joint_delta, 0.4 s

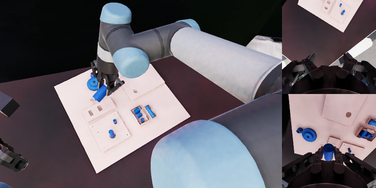R joints -172 -65 97 -117 -74 62, 558 32 94, -13 26 -96, -82 -57 -5, 31. L joints -204 -116 117 -89 -91 19, 328 248 289, -3 0 -100, -68 -74 2, 85. Camera 154 2 753, 47 -11 -88, -23 -97 0

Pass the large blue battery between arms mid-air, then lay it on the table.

R528493516408592784469
